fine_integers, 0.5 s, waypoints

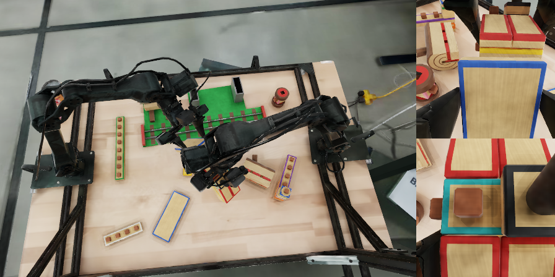R -88 -39 148, -6 12 -99, -62 78 13, 63. L 3 14 169, -70 -46 -54, -62 77 14, 63. Camera -261 -15 890, 36 -2 -93, -9 -100 -2
-8777,-3931,14785,10253,-29468,-2048,6335,330,1407,16915,7976,-20001,2408,6334

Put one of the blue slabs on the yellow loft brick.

-8861,-3990,14895,10210,-29440,-2032,2255,-44,700,16748,7643,-19831,2538,2289
